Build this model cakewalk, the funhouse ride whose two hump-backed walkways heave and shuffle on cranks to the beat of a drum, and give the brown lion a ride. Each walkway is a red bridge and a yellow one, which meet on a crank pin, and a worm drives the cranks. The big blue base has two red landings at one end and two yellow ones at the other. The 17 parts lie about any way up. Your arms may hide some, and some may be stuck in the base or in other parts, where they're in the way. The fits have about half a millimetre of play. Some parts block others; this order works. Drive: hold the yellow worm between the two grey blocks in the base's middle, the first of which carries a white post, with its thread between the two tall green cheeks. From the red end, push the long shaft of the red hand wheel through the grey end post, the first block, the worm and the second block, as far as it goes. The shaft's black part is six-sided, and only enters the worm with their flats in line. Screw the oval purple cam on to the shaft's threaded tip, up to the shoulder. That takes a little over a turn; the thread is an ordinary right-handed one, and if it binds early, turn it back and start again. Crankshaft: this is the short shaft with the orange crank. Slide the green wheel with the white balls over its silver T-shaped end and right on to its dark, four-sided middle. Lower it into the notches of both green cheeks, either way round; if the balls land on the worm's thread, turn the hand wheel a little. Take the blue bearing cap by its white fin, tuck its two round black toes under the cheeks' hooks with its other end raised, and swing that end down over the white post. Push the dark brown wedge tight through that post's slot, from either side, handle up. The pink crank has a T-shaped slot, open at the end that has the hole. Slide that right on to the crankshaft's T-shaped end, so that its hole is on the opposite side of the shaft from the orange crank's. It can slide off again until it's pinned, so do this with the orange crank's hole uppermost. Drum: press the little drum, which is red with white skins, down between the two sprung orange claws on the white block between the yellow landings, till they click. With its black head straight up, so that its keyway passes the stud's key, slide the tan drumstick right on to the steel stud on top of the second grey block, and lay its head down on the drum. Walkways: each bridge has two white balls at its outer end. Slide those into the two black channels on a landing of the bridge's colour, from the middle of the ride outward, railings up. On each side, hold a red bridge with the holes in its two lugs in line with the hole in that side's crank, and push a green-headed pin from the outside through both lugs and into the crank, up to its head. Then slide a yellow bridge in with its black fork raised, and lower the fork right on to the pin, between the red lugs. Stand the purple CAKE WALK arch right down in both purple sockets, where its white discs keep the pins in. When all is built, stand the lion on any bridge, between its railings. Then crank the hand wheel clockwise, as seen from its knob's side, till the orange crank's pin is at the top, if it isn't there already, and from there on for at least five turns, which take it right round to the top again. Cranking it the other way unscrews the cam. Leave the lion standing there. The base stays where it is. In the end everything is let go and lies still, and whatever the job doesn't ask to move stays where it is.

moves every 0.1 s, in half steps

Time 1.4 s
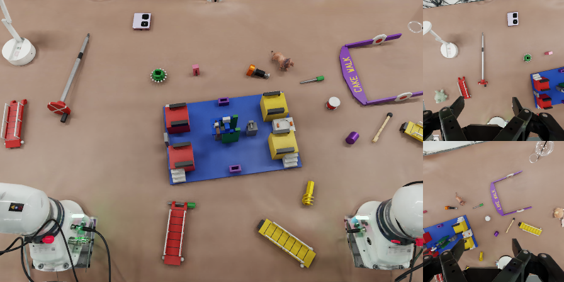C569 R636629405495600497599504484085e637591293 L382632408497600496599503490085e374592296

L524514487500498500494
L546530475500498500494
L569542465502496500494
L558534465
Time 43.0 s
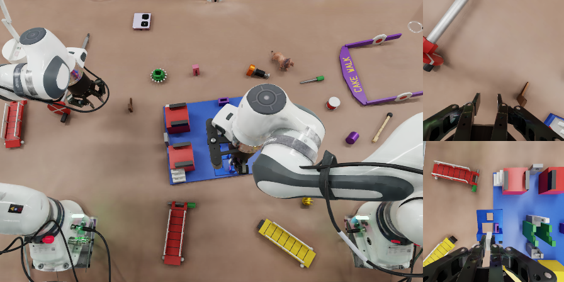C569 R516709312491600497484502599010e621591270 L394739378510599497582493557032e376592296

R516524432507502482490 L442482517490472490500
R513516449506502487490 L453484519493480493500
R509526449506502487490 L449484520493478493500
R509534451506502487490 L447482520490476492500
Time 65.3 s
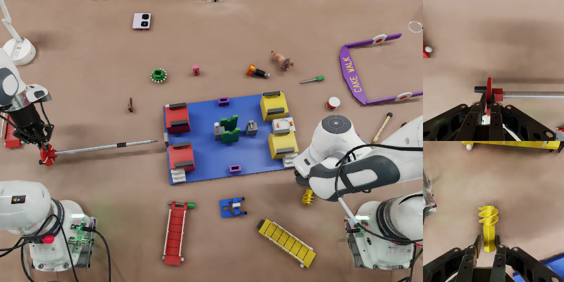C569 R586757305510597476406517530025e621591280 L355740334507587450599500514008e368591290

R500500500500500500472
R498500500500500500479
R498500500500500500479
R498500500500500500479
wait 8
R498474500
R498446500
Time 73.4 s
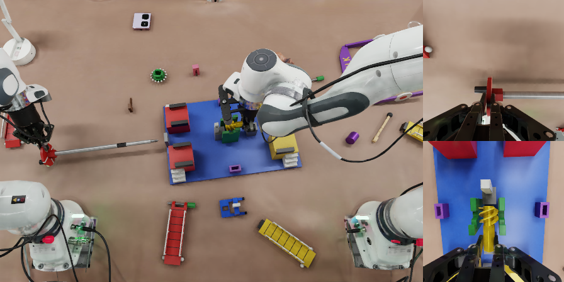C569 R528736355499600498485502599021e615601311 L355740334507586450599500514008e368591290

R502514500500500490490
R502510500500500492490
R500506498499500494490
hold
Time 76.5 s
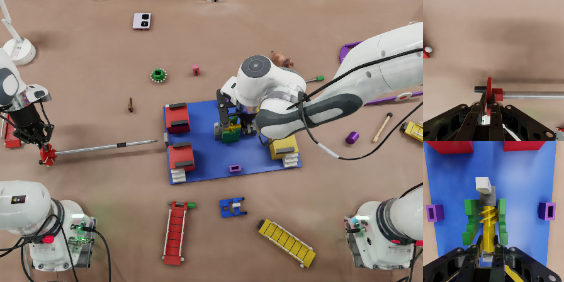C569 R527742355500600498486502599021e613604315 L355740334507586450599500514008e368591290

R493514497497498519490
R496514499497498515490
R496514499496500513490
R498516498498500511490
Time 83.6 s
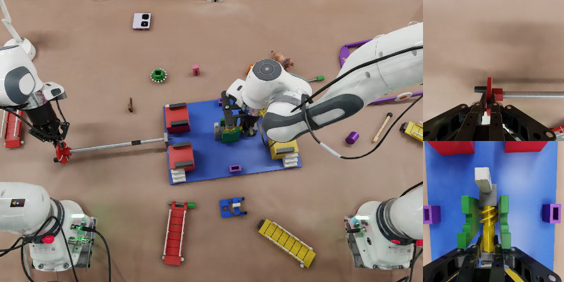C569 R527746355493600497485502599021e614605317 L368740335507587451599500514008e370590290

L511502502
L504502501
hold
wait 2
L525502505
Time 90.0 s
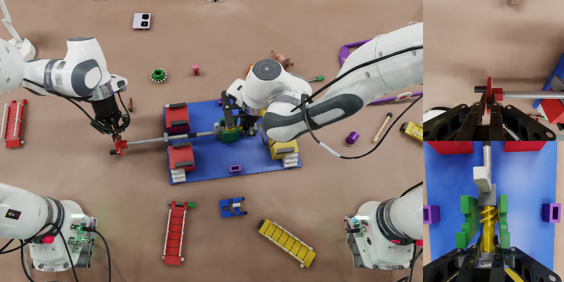C569 R527746355493600497485502599021e614605317 L417740342506587451599501514008e382593299

L507504503
L507504503
L505504503
L504504501
hold
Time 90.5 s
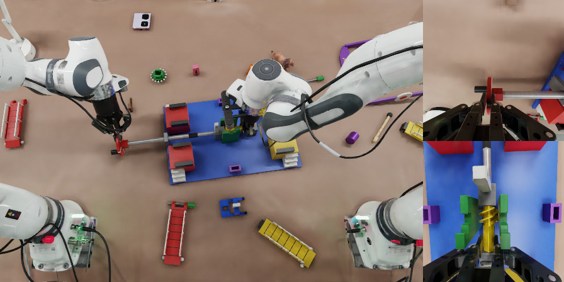C569 R527746355493600497485502599021e614605317 L418740343506586450599501514008e382594300

hold
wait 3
L506500501
L514500501
L521500502
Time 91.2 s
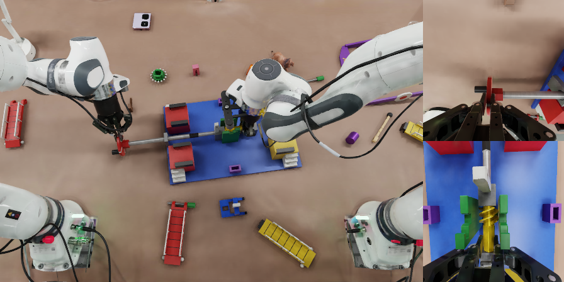C569 R527746355493600497485502599021e614605317 L419741343506586450599501514008e383594301

L523500504
R500498500 L521502504
L521502504
L521502504
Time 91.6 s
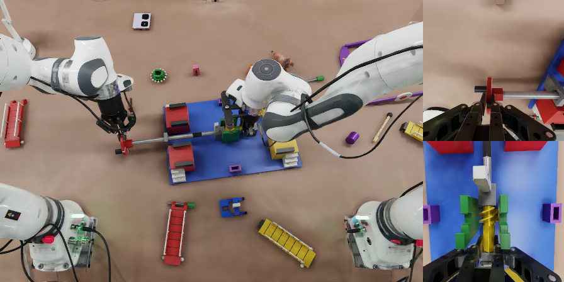C569 R527746355493600497485502599021e614605317 L422740343506586450599501514008e383594301

L521502504
L515502503
L509502502
hold
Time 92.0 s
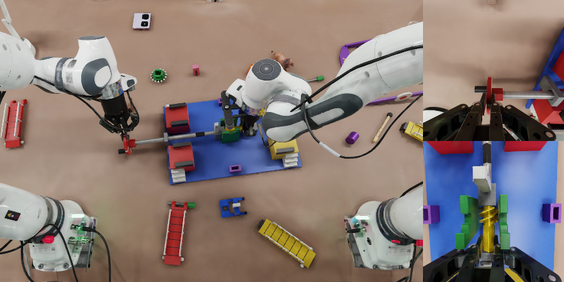C569 R527746355493600497485502599021e614605317 L424741343506586450599501514008e384595302

hold
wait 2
L517500503
L534500506
L546500508
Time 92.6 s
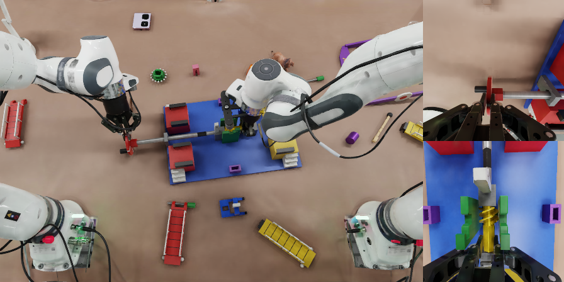C569 R527746355493600497485502599021e614605317 L427741344506586450599501514008e385595303

L548500507
L540502507
L532502506
L525502505
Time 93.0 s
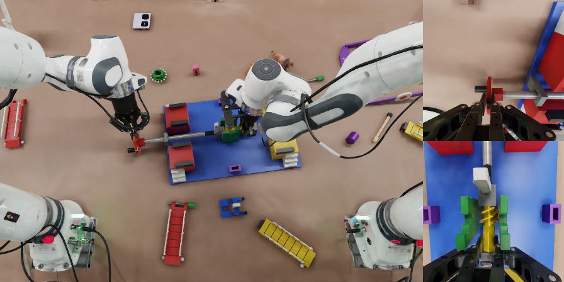C569 R527746355493600497485502599021e614605317 L433741344506587450599501514008e387596305

L522500506
L517500505
L515498503
L515498503
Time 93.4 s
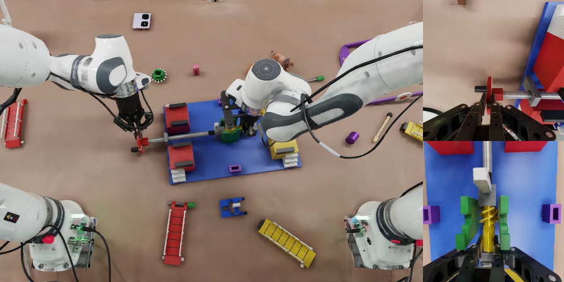C569 R527746355493600497485502599021e614605317 L436741345506587450599501514008e388597306

L517498503
L513498504
L509498502
L504498501
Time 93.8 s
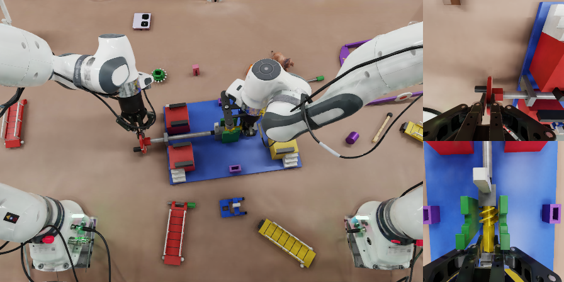C569 R527746355493600497485502599021e614605317 L438741345506587450599501514008e388597307

L500498502
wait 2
L507498503
L513498504
L519500505
L525500505
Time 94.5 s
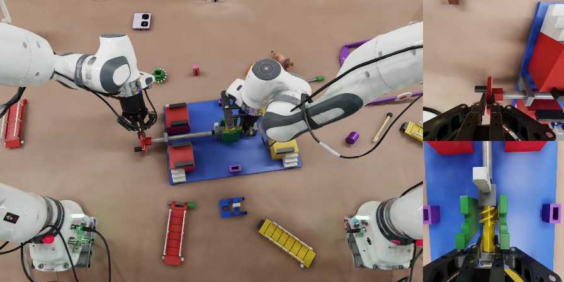C569 R527746355493600497485502599021e614605318 L439741345506586450599501514008e389597307

L527500505
L525500505
L523500506
L519500505
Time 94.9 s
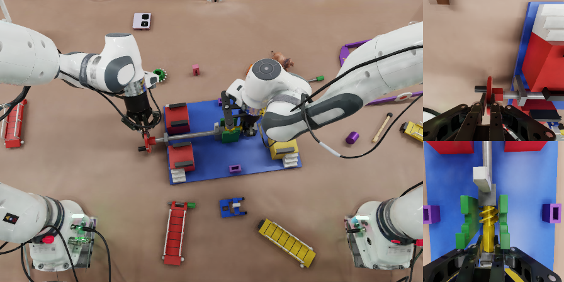C569 R527746355493600497485502599021e614605318 L442741346506586450599501514008e390598308

L519500505
L523500506
L523500506
L523500506
L523500506
L523500504
L523500504
L523500504
L523500504
L523500504
L523500504
L523500504
L523500504
L523500504
L523500504
L519500505
L513500504
R500498500 L509500502
L504500501498500500492
L504500501502500502492
L504498501506500501492
L506498501511500502492
L508498499517500503492
L508498500513500502492
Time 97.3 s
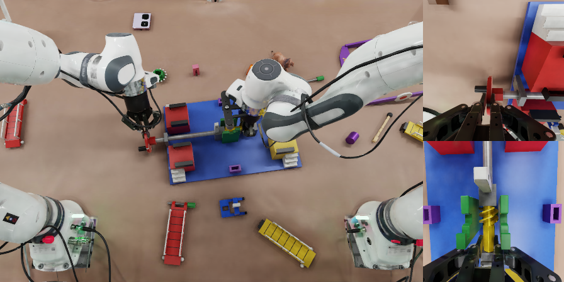C569 R527746355493600497485502599021e614605318 L442741346506586450599501514008e390598308

L508498500509500502492
L509500502502500500492
L509500502494500499492
L509500504489500498492
L509500504483500497492
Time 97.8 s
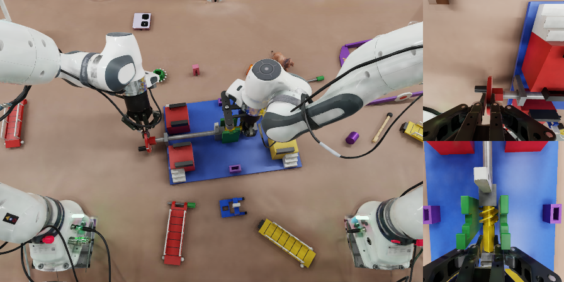C569 R527746355493600497485502599021e614605318 L442741346506586449599502514008e390598309

L513502504486502499492
L515502503489500498492
L519500503502500498492
L523500502512500500492
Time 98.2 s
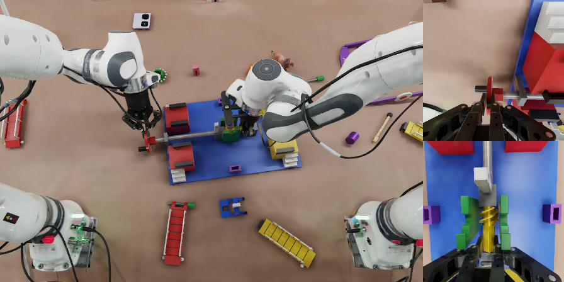C569 R527746355493600497485502599021e614605317 L442741346506583445599503514008e391600312

L523498502512500500492
L523498502512500500492
L523498502512500500492
L514498501510500500492
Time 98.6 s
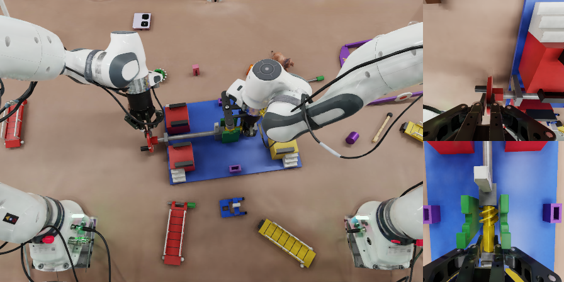C569 R527746355493600497485502599021e614605317 L444741346505584446599502513008e391600311

L508498500508500500492
L504498501506500499492
L504498499506500499492
L504498499506500499492
L504498499506500499492
L504498499506500499492
L504498499506500499492
L504498499506500499492
L504498499506500499492
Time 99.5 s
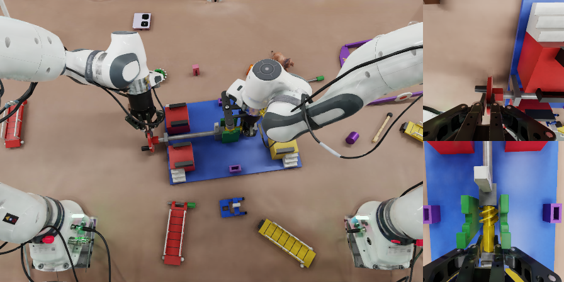C569 R527746355493600497485502599021e614605317 L445741346506585447599502513008e391600311

hold
hold
hold
hold
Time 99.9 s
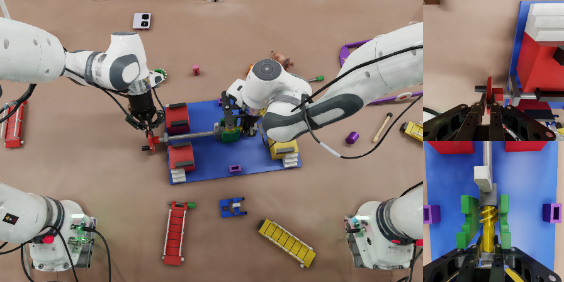C569 R527746355493600497485502599021e614605317 L445741346506586449599501513008e391599310

hold
hold
R498498500500500500514 L500498500500500500516
R498498500500500500512 L500500500500500500516
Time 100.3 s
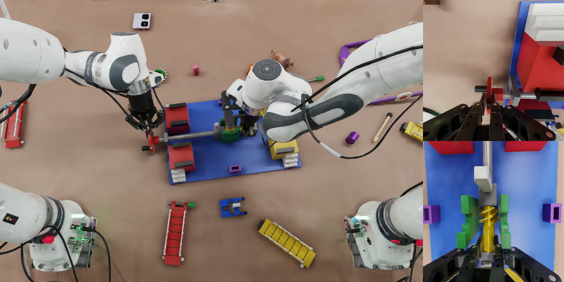C569 R527746355493600497485502599023e614605317 L445741346506586449599501513012e391599310

R498498500500500500512 L498500500500500500516
R500498500500500500508 L494500499500500500508
R503508493 L488502500
R504516487 L484506501
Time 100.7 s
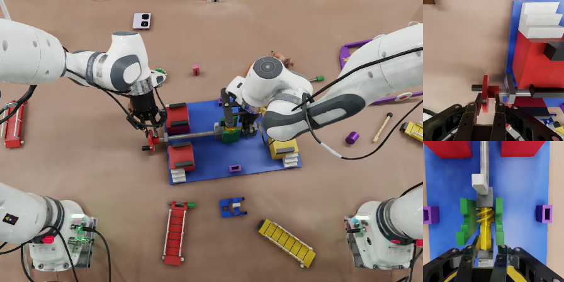C569 R526743357492600499485499599033e614604316 L447740346507586450599500513024e391599309

R506520487 L482506501
R506522487 L482506501
R506522487 L482506501
R506522487 L482506501
R506522487 L482506501
R505522485 L482506501
R506522487 L484506501
R506520487 L486506501
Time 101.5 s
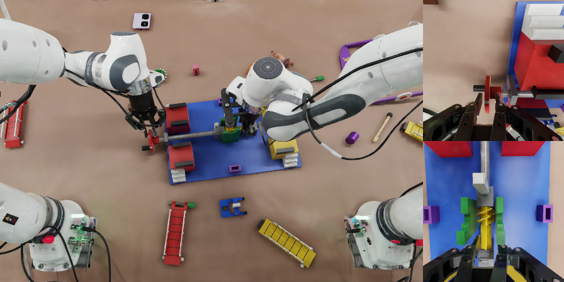C569 R527743356492600499485500599033e615603316 L446740346507586450599501514024e391599309

R504520489 L492504500
R502518489 L496502499
R502518489 L498502500
R502518489
R502518489
R502518489
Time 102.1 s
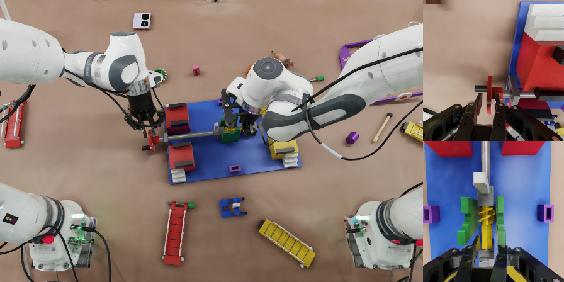C569 R527744356492600499485500599033e614604316 L445741346507586450599501514024e391599309

R502518491
R499516494
R497512496
R496506501
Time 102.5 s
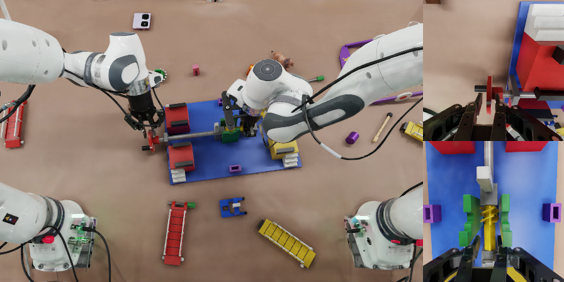C569 R528746354493600497485502599033e614604317 L445741346507586450599501514024e391599309

R496502503
R495500505
R495500505
R495500505
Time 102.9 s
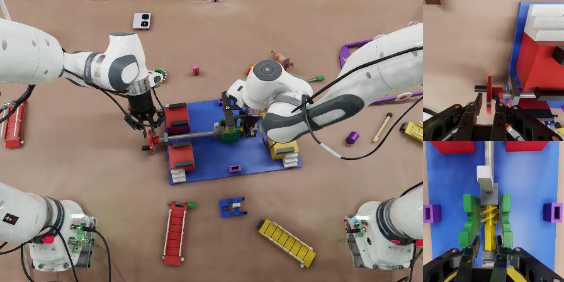C569 R528746354493600497485502599033e614604317 L445741346507586449599501514024e391599309

R495500505
R495500505
R495500505
R495500505
R495500505
R495500505
R494500503
R496500503
hold
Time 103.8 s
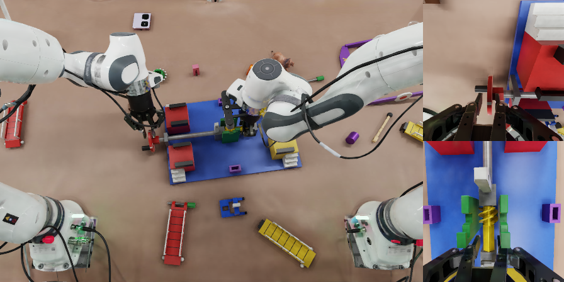C569 R527746355493600497485502599033e614605317 L445741346506586449599501514024e391599309

hold
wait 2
R502478500 L500480512
R504458501 L498462523
R508414500 L496428543
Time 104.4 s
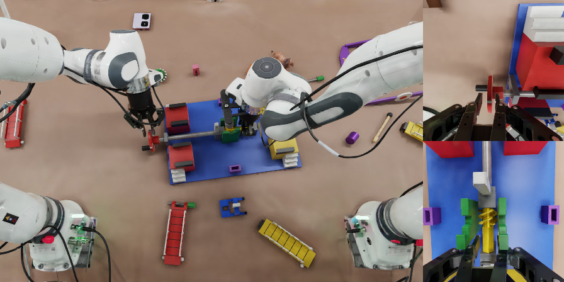C569 R526744355491600495485503599033e615604316 L445739348506586449599501513024e390599309

R517372503 L493398560
R536364516503512495500 L488396557509502492500
R548374528505524493500 L485406548515506485500
R559420534502536489500 L479446518524512475500
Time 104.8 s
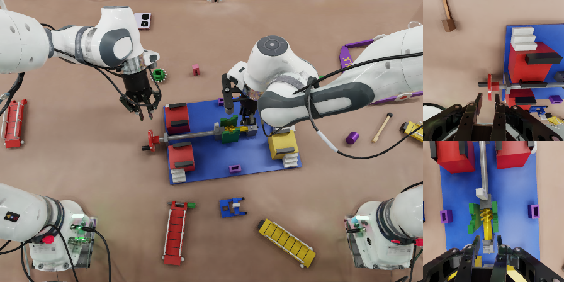C569 R527728358491599494492505600033e618599308 L444726357508587451599496510024e387597306

R564462539500542490500 L478480494529516468500
R565492541496550491500 L479506475530516464500
R565506543494554491500 L481518465531514460500
R565506541492556491505 L479518463533514459500
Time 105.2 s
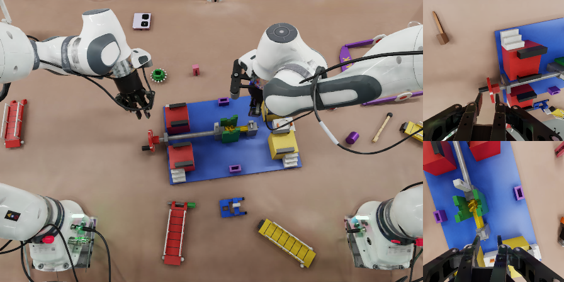C569 R535726364493600494515507599033e619597305 L442727357519590461598478497024e384593298

R560506538493556493505 L475514466533514459500
R559506534491556494507 L474512468535512459505
R559506530491556494500 L472510471535512461505
R562508525491556494500 L472510473535512461505
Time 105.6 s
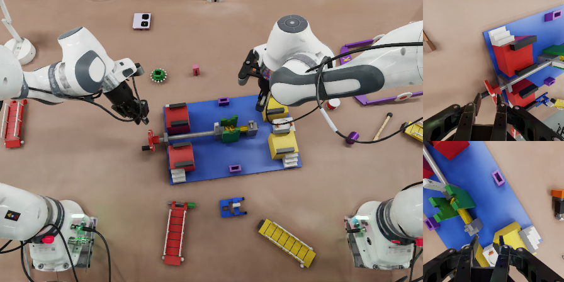C569 R543728370494599492541510591040e621597307 L441730354535589472590460482029e382591291

R563508523491556494500 L472510473536512463500
R566510518491556494500 L473510475536512463500
R570510513490556492500 L475512474536512463500
R577512508490556492505 L475512474534512463500
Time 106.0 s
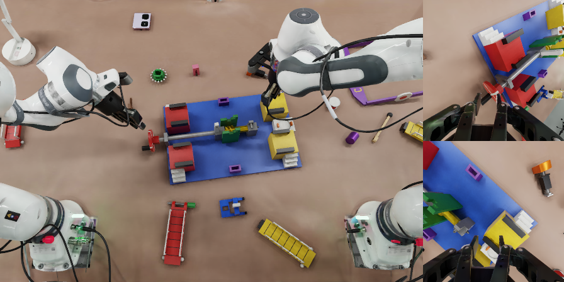C569 R551729374494599488564513576040e622597308 L438733351551584481577446466029e380590288

R580512503492556491505 L475512474534512463500
R585512498493556493506 L473512477534512465500
R590510493492556491500 L477512476532512463500
R595508488494556491500 L479512473532512463500
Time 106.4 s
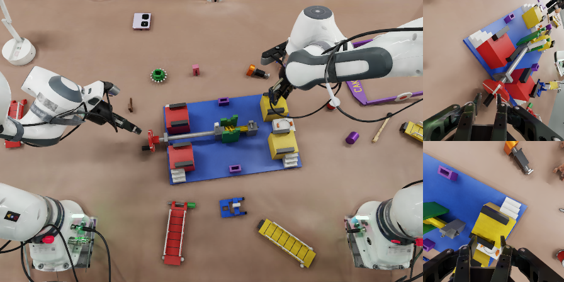C569 R560732376492598484582515555046e624597308 L435735348565575488561439449029e378591289

R599504483494558491500 L479516475530512464500
R602500479496558491500 L478522478530512464500
R605496476496558491500 L476526480530512464500
R611494471498556488505 L474528482527512462505
